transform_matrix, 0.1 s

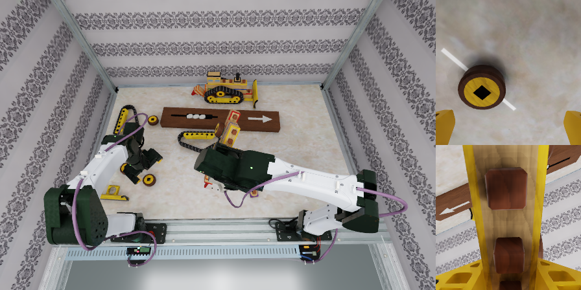R 220 -19 253, 79 9 -60, 17 92 35, 31. L 227 287 73, 8 -5 -100, 74 -67 9, 85. Camera -102 2 848, 49 1 -87, -1 -100 -1
right matrix: -0.586 0.168 0.793 0.220 0.382 0.920 0.088 -0.019 -0.715 0.354 -0.603 0.253; gripper: 0.031
left matrix: 0.673 0.736 0.080 0.227 0.740 -0.671 -0.053 0.287 0.015 0.095 -0.995 0.073; gripper: 0.085

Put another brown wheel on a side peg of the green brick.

right gripper: 0.000
left matrix: 0.647 0.763 0.002 0.206 0.763 -0.647 -0.009 0.301 -0.005 0.007 -1.000 0.064; gripper: 0.086
